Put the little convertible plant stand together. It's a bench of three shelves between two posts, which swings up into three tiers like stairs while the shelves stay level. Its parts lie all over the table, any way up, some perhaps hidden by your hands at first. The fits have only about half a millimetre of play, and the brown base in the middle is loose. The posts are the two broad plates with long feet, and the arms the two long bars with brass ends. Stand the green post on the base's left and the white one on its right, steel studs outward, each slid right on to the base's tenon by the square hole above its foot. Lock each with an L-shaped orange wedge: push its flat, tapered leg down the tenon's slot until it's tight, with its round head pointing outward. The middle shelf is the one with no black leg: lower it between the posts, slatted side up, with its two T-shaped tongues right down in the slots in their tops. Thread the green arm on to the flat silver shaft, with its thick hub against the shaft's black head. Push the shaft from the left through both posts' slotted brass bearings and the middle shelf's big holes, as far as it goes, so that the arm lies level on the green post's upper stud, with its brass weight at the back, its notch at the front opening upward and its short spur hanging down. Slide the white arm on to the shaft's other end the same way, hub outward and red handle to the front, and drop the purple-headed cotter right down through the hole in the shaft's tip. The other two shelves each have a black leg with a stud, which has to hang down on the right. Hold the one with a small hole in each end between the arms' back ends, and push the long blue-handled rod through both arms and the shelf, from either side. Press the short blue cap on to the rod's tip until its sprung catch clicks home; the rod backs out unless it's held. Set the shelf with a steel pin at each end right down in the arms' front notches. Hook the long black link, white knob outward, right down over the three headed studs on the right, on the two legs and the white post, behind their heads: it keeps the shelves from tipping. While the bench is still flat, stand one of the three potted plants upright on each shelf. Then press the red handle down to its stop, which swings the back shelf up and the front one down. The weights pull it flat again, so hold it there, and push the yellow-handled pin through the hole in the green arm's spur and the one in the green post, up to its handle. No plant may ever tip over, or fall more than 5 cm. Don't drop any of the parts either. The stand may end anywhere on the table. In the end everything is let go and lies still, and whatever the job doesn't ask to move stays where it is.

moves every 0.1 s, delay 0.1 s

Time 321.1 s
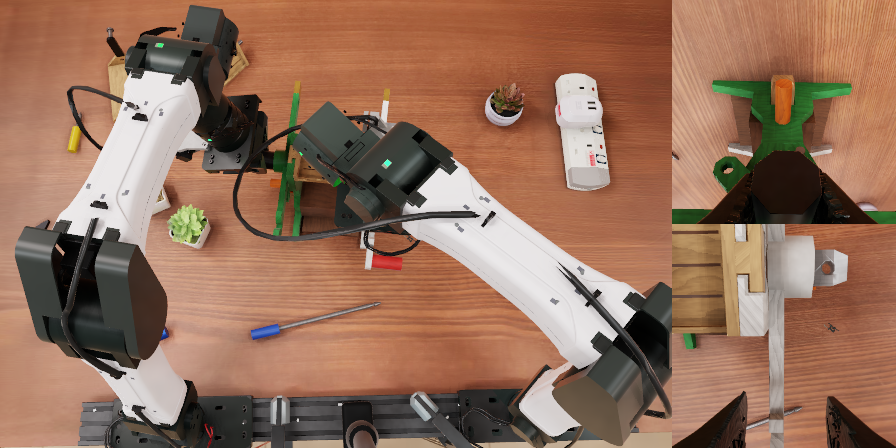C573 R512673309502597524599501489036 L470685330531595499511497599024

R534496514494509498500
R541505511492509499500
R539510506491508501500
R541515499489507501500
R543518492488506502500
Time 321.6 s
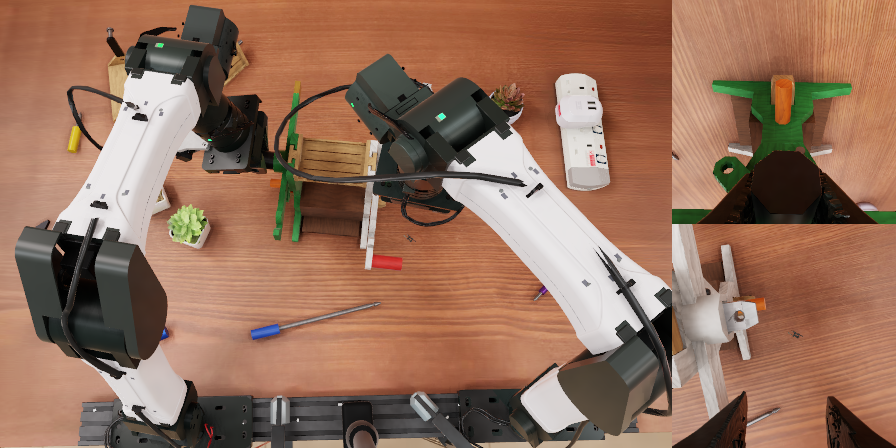C573 R527674314505599514596499473036 L470685330531595499511497599024

R542517489488506504500
R540513487489506506500
R538513487489506506500
R537515487488506506500
R537518486487506506500
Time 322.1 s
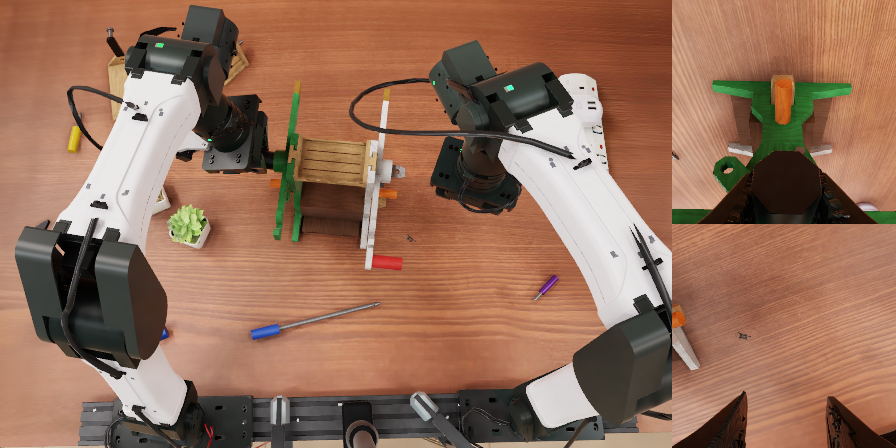C573 R544682312502600497592497461036 L470685330531595499511497599024

R538518486487507507500
R538519486487507507500
R536519487487506507500
R536519488487506507500
R537518490488506507500
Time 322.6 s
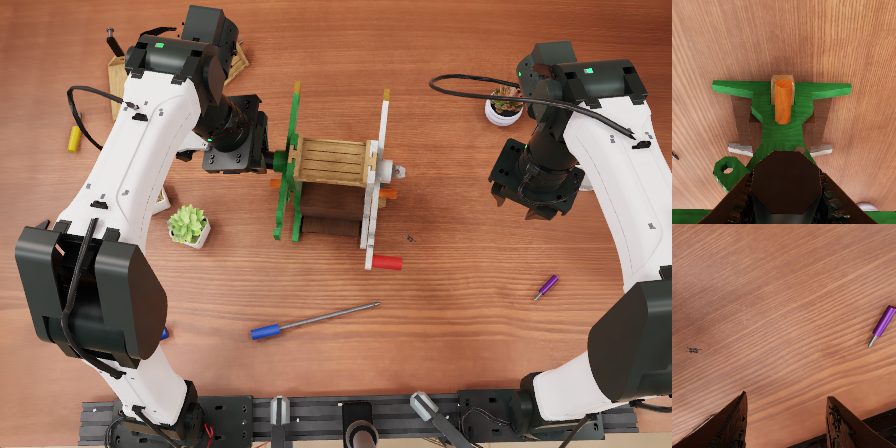C573 R561687310493598484586497449036 L470685330531595499511497599024

R535516491489506507500
R535516490489506508500
R535515490490507508500
R535513492491507508500
R532513487492508510500
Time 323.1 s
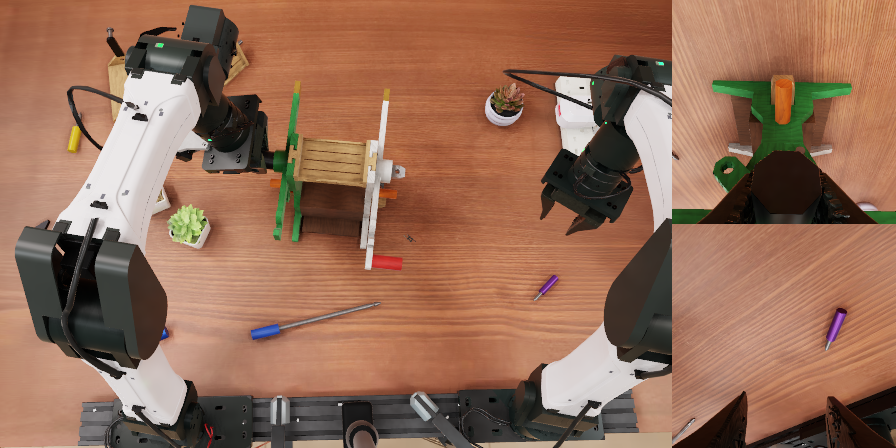C573 R578694306482593469578495438036 L470685330531595499511497599024

R529514481493509511500
R523512480494508511500
R510518479496505510500
R499524479497503509500
R494525480497503507500
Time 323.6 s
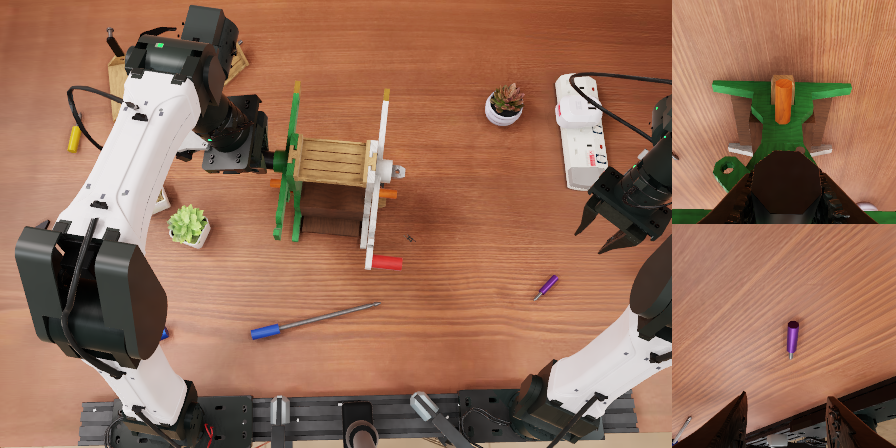C573 R587701299469589466571498430036 L470685330531595499511497599024

R494521482498503506500
R495518485498503506500
R496512488498502505500
R494510490499501503500
R492510491
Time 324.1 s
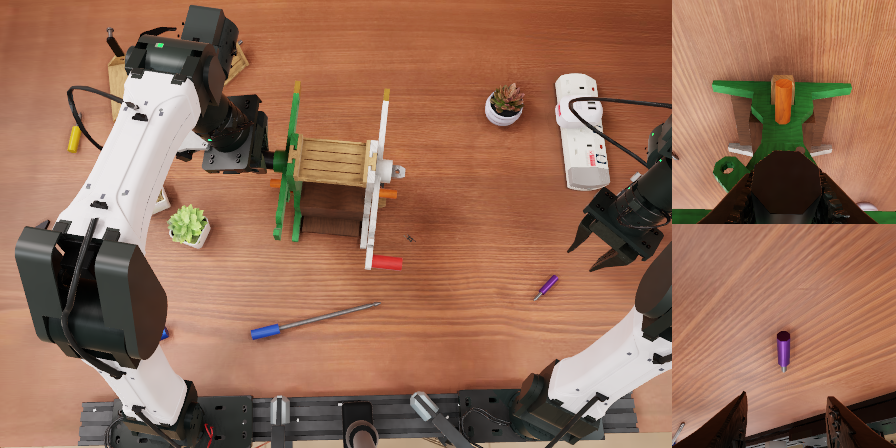C573 R586706297466588466569500428036 L470685330531595499511497599024

R490509491500500502500
R490508491501500501500
R491506492
R492504494
R494502497500500502500
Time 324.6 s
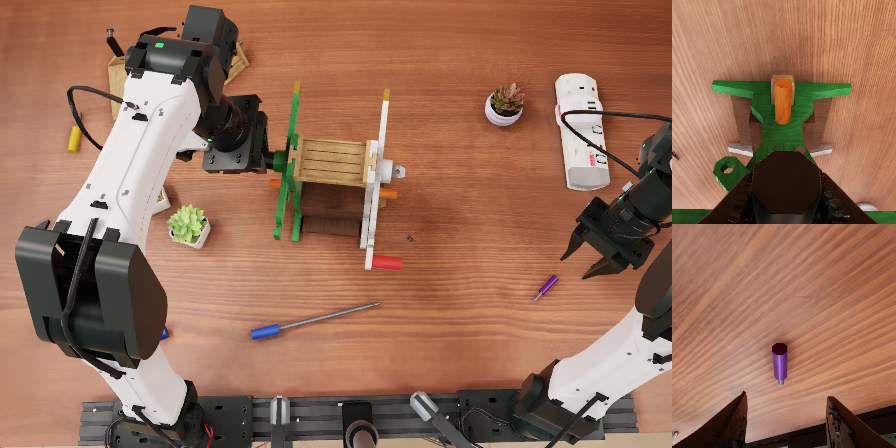C573 R585710295465587466569500428036 L470685330531595499511497599024

R494501498
R494500497
R495500497
R495500497
R495500497
R495500497
R496501497
R497500498
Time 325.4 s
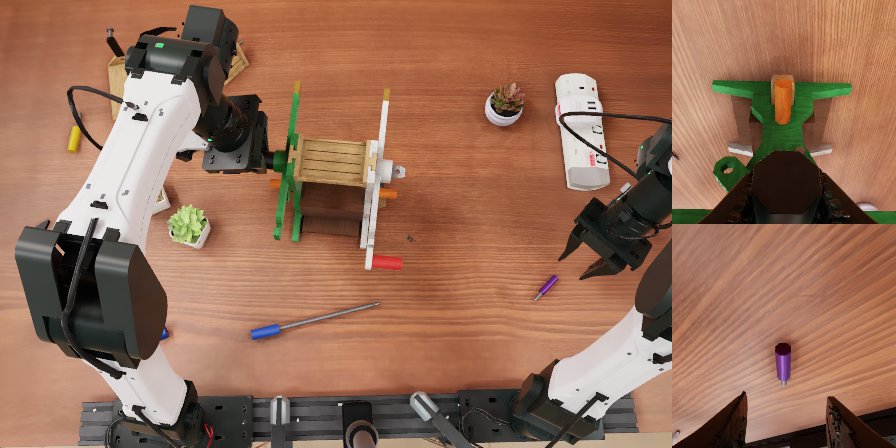C573 R584710294464587466569501428036 L470685330531595499511497599024

hold
hold
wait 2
R499501499
R498504498
R497505498
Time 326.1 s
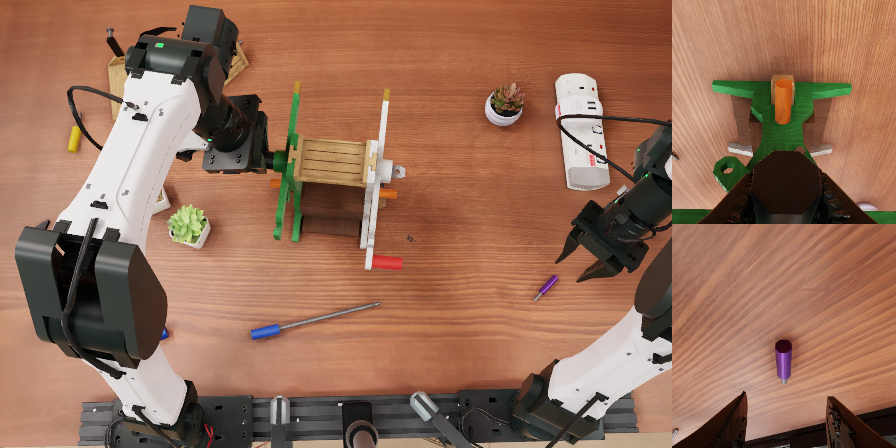C573 R583711293463586465569501428036 L470685330531595499511497599024

R496505498
R496505498501501500500
R496505498
R497504499
R498504499
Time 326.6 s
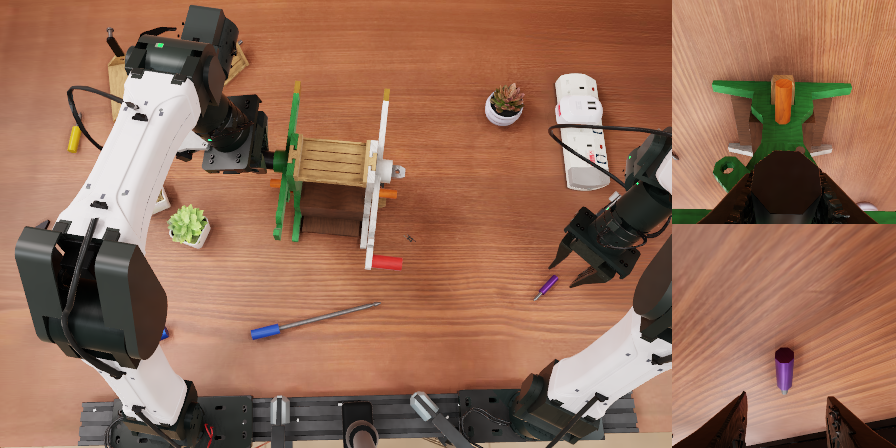C573 R582714292463586465570501428036 L470685330531595499511497599024

R498505499
R497505498
R498504499
R498504499
R498505499
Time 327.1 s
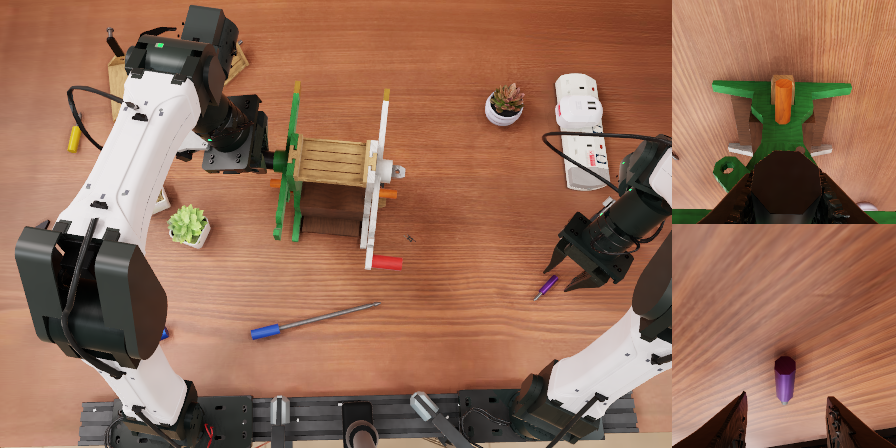C573 R580717291463586466570502429036 L470685330531595499511497599024

R497506498
R498505498
R498505498
R498506498
R498504499
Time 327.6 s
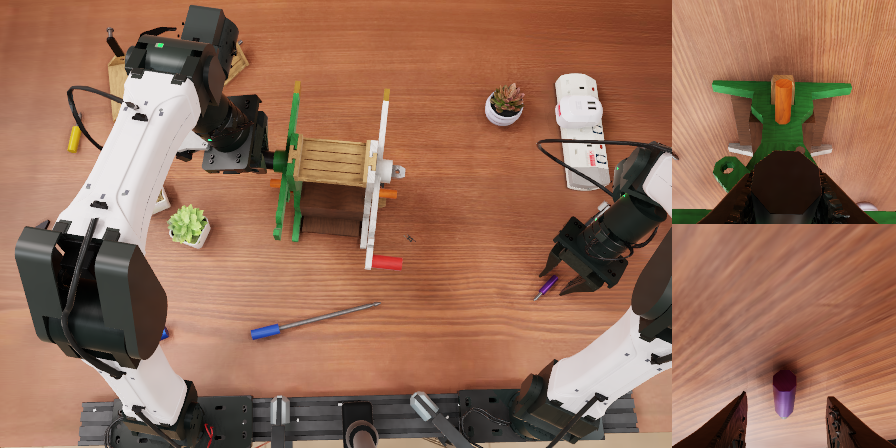C573 R579719290463587466570502429036 L470685330531595499511497599024

R499502500
hold
hold
hold
R500500501500502500464
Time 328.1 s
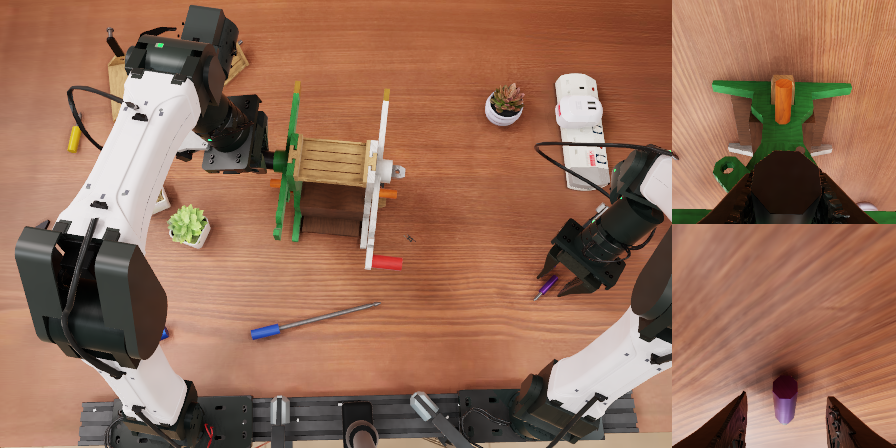C573 R579720290463587466570502428036 L470685330531595499511497599024

R500500500500501500464
R500500500500501500489
R501500500500501500493
R501500500500500500493
R501500500500500500493
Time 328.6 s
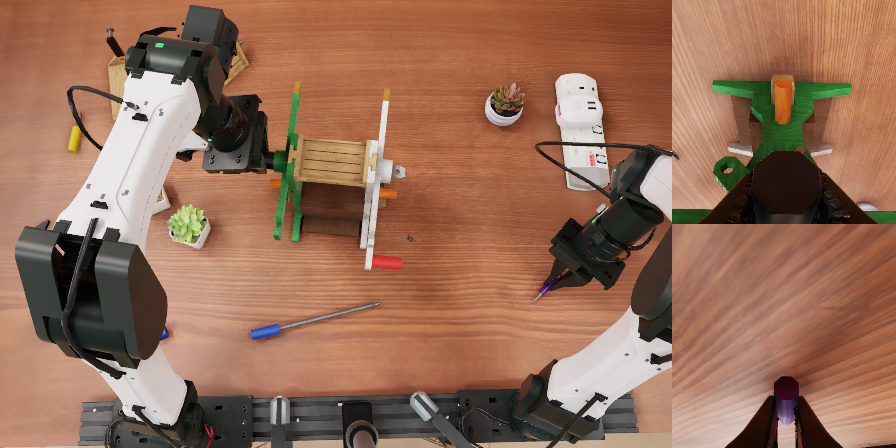C573 R579720290463587466569502428009 L470685330531595499511497599024

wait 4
R500500500
R500499499500498500493
R500489499
R500480499
R501471501
R503468506503499499493
R504478509504499498493
R504488508504499499493
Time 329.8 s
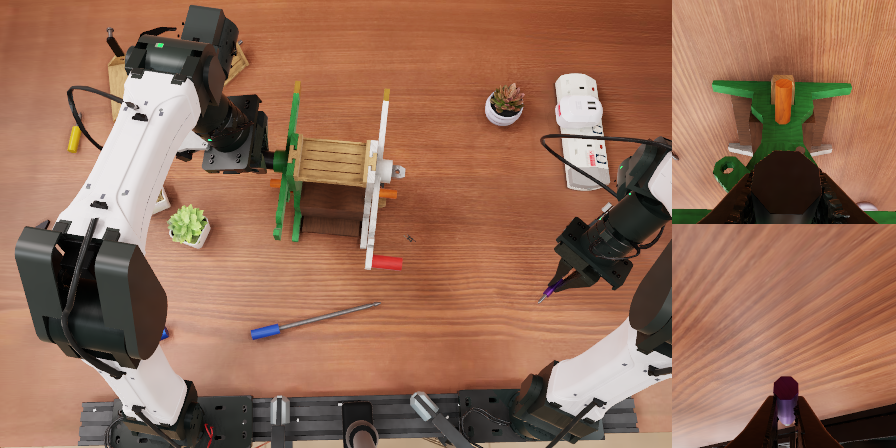C573 R578711288462586465569501428009 L470685330531595499511497599024

R503494506
R502495505
R502495505
R502495505
R502496504
R501497502
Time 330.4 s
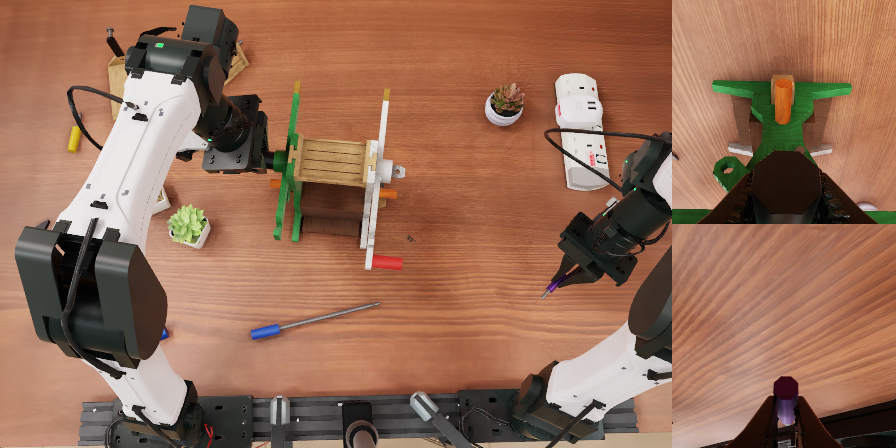C573 R579710290463586466569502428009 L470685330531595499511497599024

R501498501
hold
hold
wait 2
R496492502503497500493
R493485504506495501493
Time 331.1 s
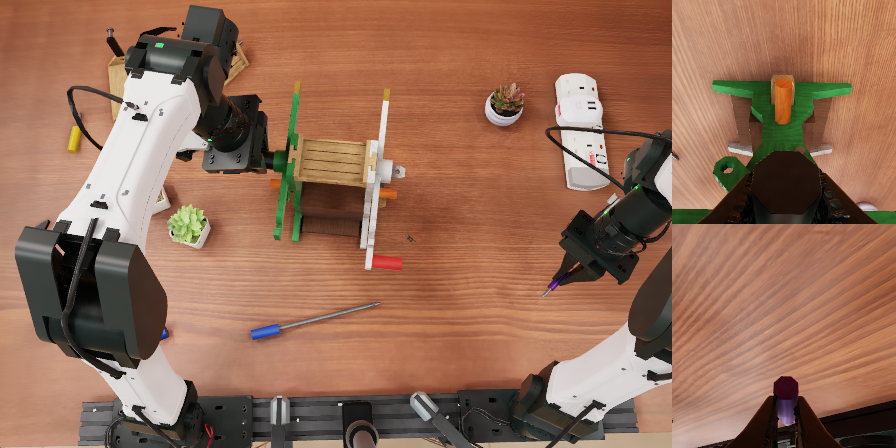C573 R579709290463586466570503429009 L470685330531595499511497599024

R487479509512490502493
R481477513516486503493
R476482511517484505493
R474487509516483506493
R474491508516483506493
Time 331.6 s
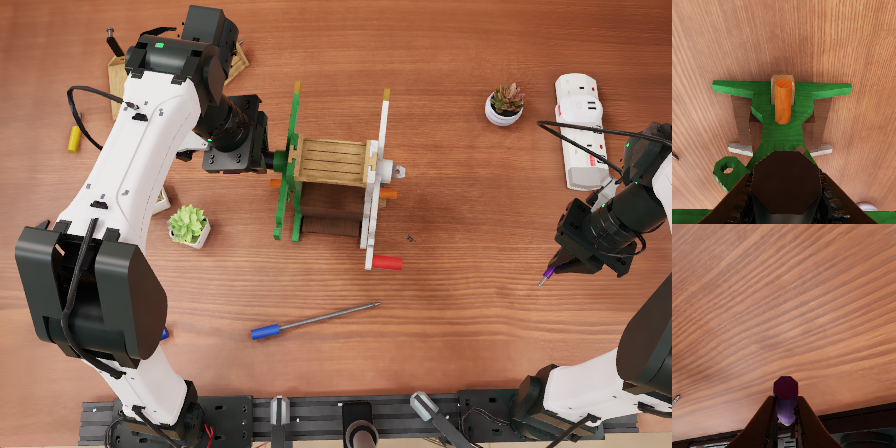C573 R573700294465591479580518442009 L470685330531595499511497599024

R474493508516482506493
R474494507516482506493
R473495506516482506493
R473495506516482506493
R473495506515482506493
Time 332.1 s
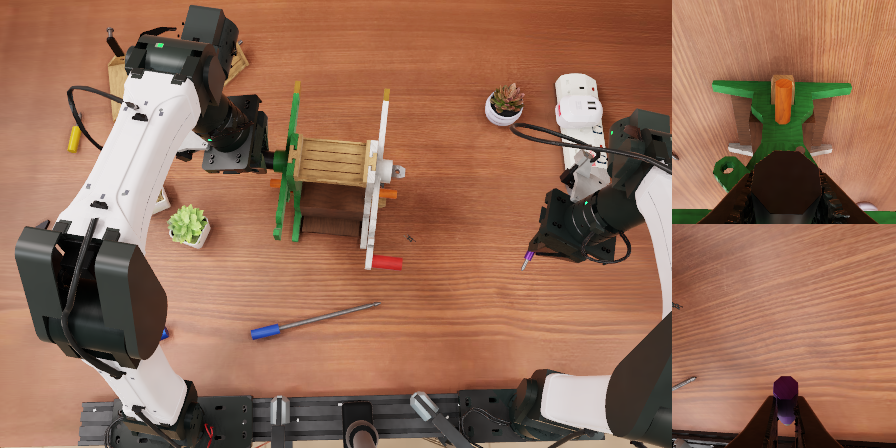C573 R565694300464593496589533469009 L470685330531595499511497599024

R473495506515482506493
R473495506515482506493
R473495506515482506493
R473495506516482506493
R472496505515482506493
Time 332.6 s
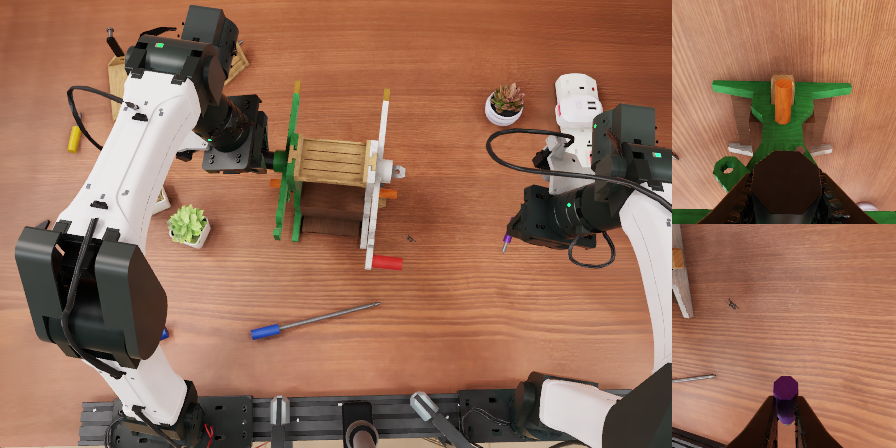C573 R556689306459590511591542499009 L470685330531595499511497599024

R472496505515482506493
R472496505515482505493
R473496505515482505493
R473496505515481505493
R473496505515481505493
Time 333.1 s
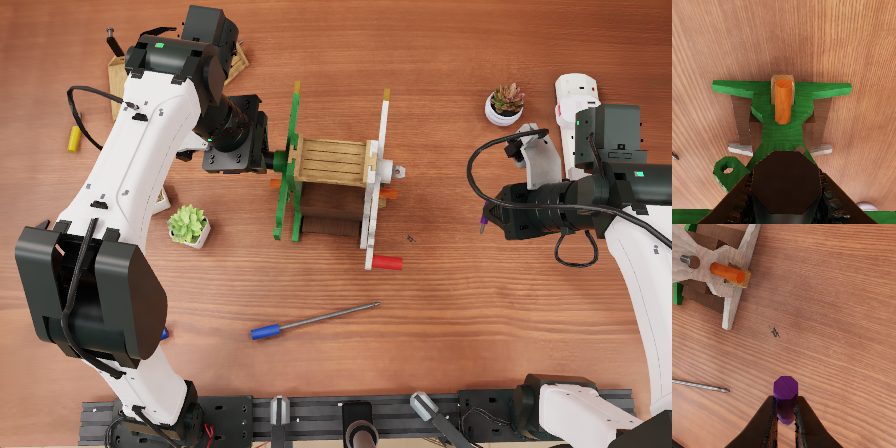C573 R547683312451584524586542530009 L470685330531595499511497599024

R473496504515481505493
R473496504515481505493
R473496504515481506493
R472497504515481505493
R472498503514481505493
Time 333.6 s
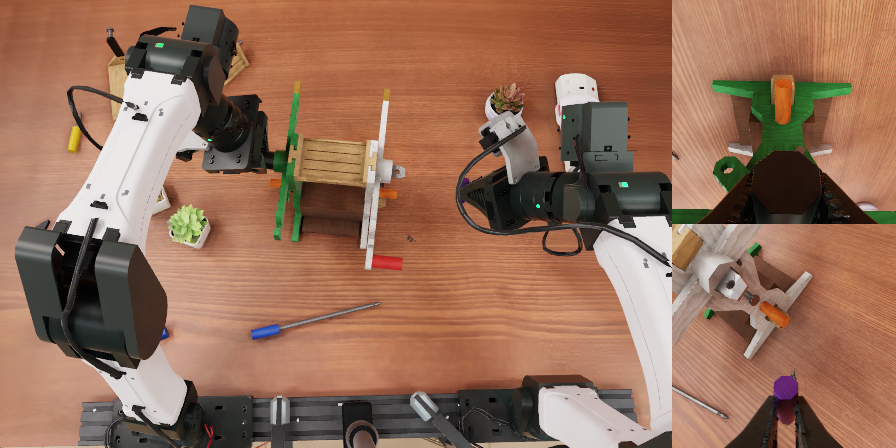C573 R537678317441574533574534558009 L470685330531595499511497599024

R472499503513481505493
R473499504514481505493
R472500504514481505493
R472502503513481504493
R472505503512480504493
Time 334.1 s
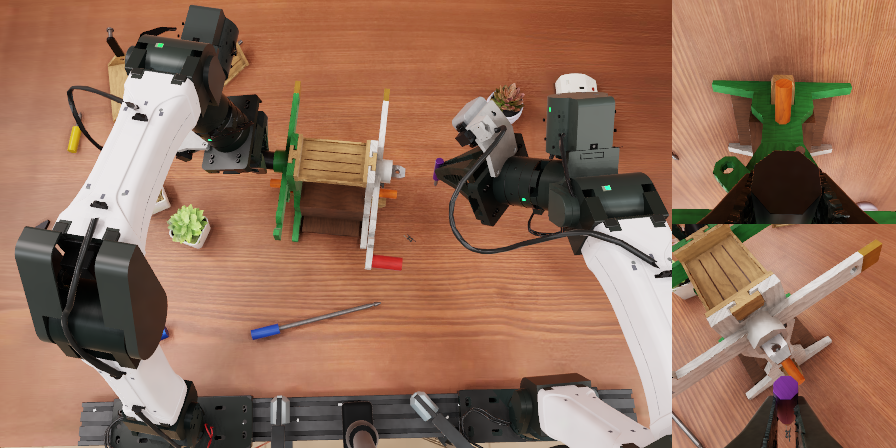C573 R528670323430561537557518580009 L470685330531595499511497599024

R473511504512480504493
R474514504512481504493
R480517499506486503493
R484523495502489502493
R487526495501491502493
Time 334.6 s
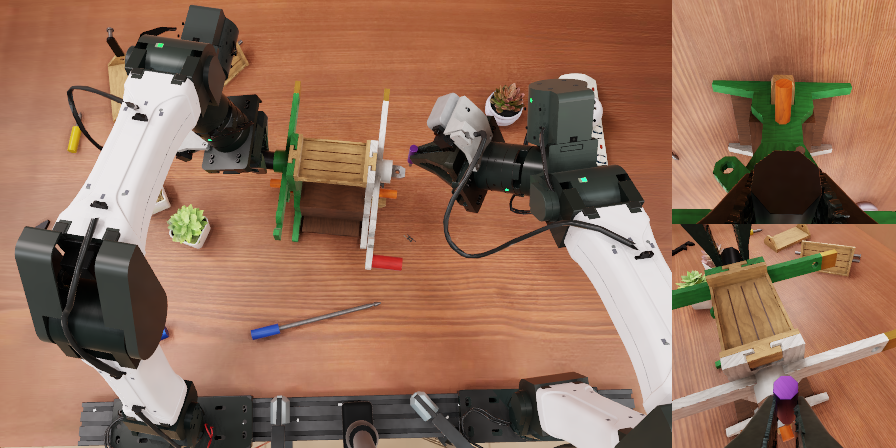C573 R520669326421551534540501592009 L470685330531595499511497599024

R488527495500492501493
R490518496499494501493
R492506498500496502493
R494505498499497502492
R494507497498497501493
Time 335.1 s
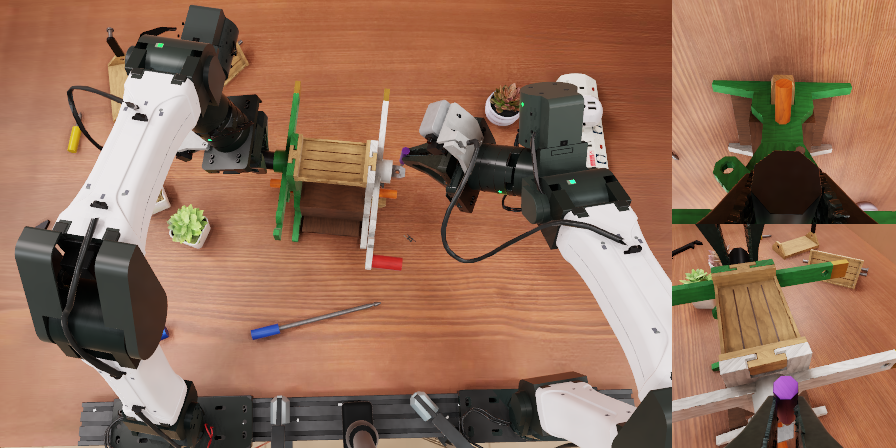C573 R518670327419549533537498593009 L470685330531595499511497599024

R495508497498498501493
R495508498498498501493
R495508497497498501493
R495508497497498501493
R496508498497498501493
R497508499497499500493
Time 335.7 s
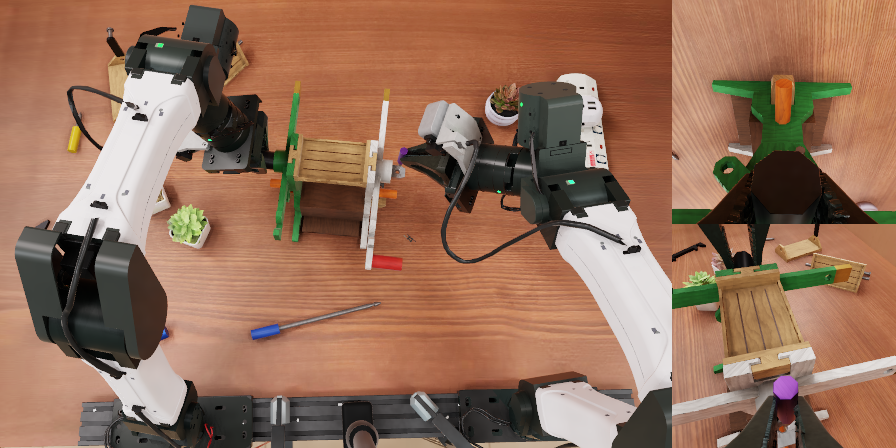C573 R517670326418548532535498594009 L470685330531595499511497599024

R498508499
R499505498
R500504499
R501503500
hold
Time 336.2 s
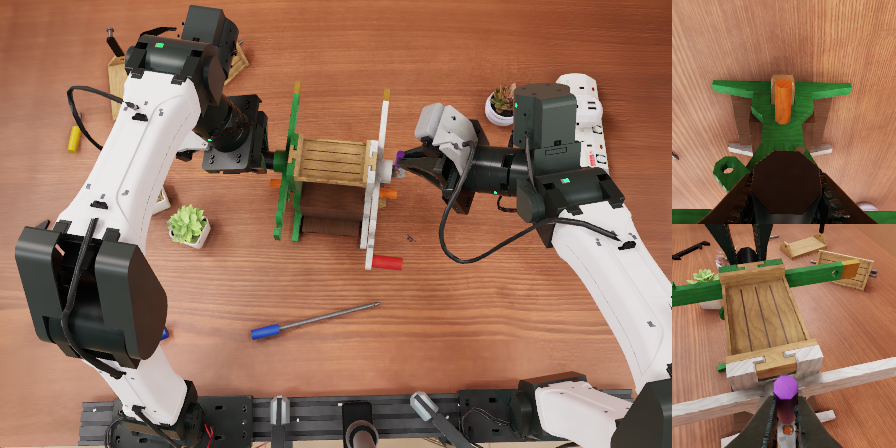C573 R517672326418549530534499594009 L470685330531595499511497599024

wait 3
R501503501
R502506501501501500493
R502506502
R502504501
R502501502
R502500502
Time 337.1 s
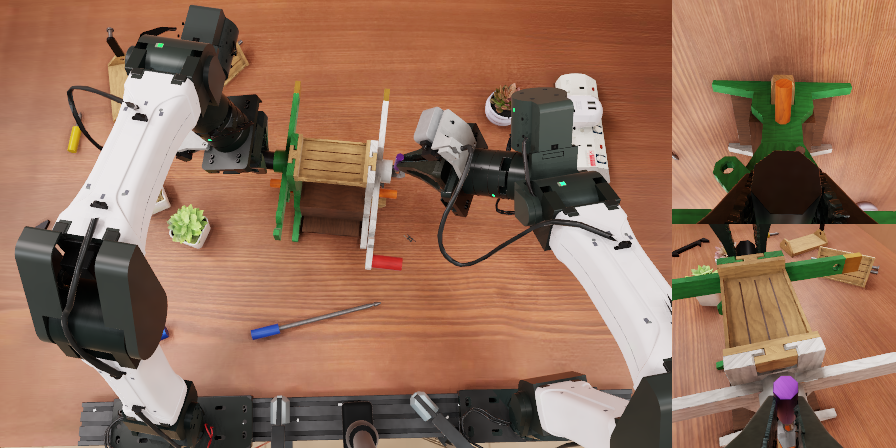C573 R517674326418549531534499594009 L470685330531595499511497599024

R502500502
R502500502
R502500501
R502500501
R502500501
hold
hold
R501500501
R503500501500501500493
R502499501
R502499501
R502499501
R502499501
R502500501
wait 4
R500501500
R500502500
R500503500
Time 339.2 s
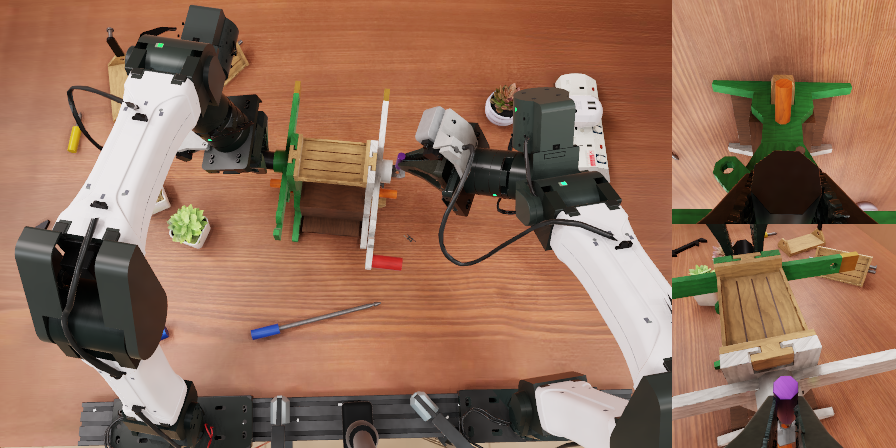C573 R517674326418548531535499594009 L470685330531595499511497599024

R500504500
R500504500
R500503500
R500502500
hold
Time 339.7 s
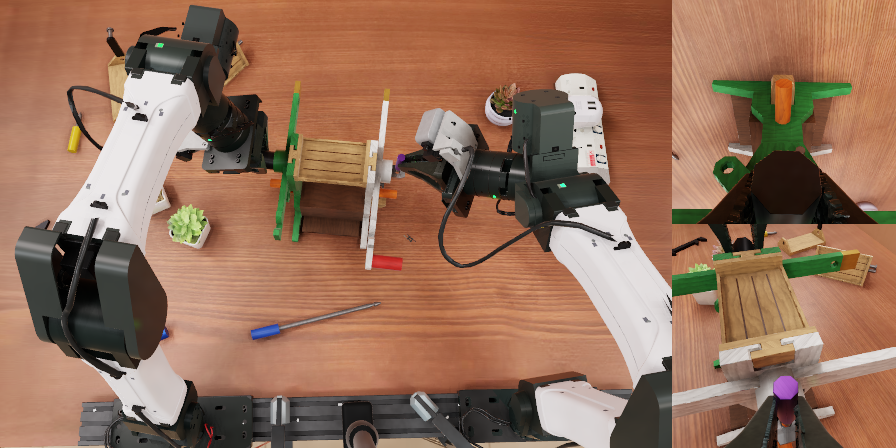C573 R517675326418548531535499594009 L470685330531595499511497599024

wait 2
R500504500
R500507500
R500507500
R500508500
R500507500
R500507500
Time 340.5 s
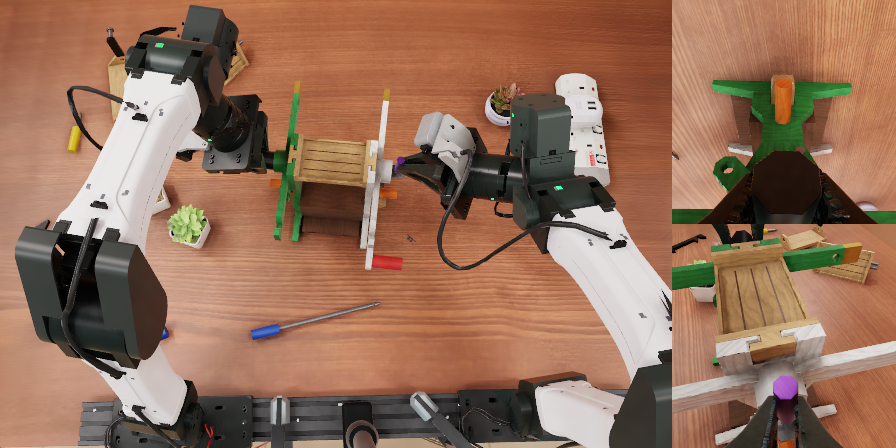C573 R517677326418548531535499594009 L470685330531595499511497599024

R500505500
R500502500
hold
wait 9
R500501500499501500519 L500500500500500500540
R500501500499501500519 L500500500500500500540
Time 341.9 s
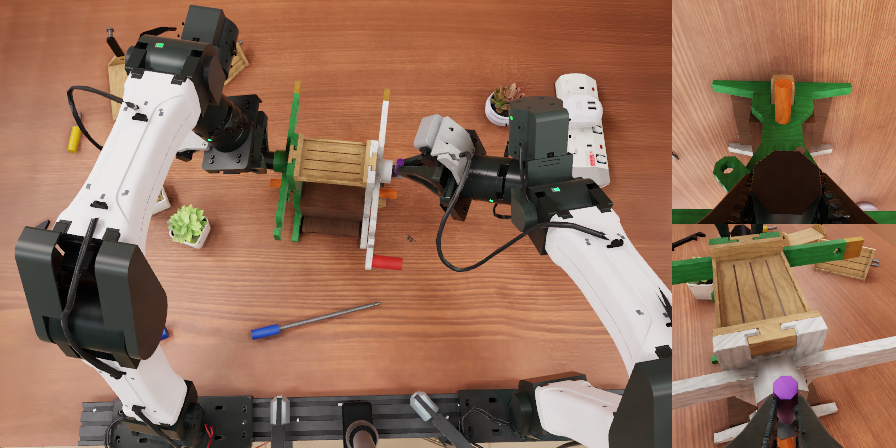C573 R517678326418548531535499594013 L471685330533594499511497599034

R500500500499500500513 L497501501500500501540
L486503504501498506528
R499497500 L483504505501497508521
R499497500 L484504504501498508507
R499497500 L485504504501498507500
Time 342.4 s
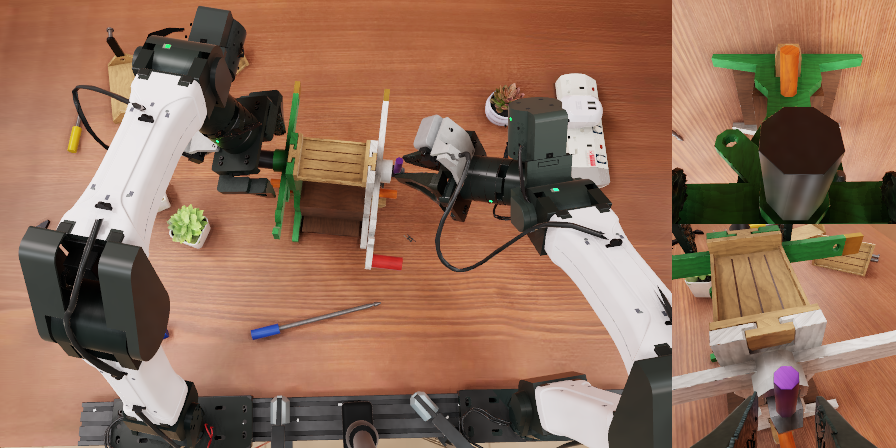C573 R518679326419549531536500593026 L474684329536593497514498599089

R499497500 L488503504501498506500
R499497500 L491502504501498504500
R499491502503499501500 L493505505500499503500
R499485504505499501500 L492508507499498503500
R506480501506500501500 L490499507
